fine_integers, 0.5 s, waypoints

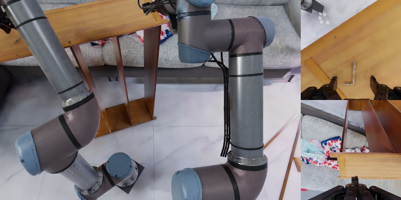R 441 357 1067, 45 62 -65, -81 59 0, 0. L 143 751 992, 32 12 -94, -35 94 0, 69. Camera -77 60 1479, 43 24 -87, 53 -85 2
44131,35747,106725,-10551,20696,4922,0,14316,75107,99206,-5031,27562,832,6938

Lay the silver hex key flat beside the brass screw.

44072,35696,106776,-10547,20694,4901,0,14361,75279,99070,-5051,27567,798,2985
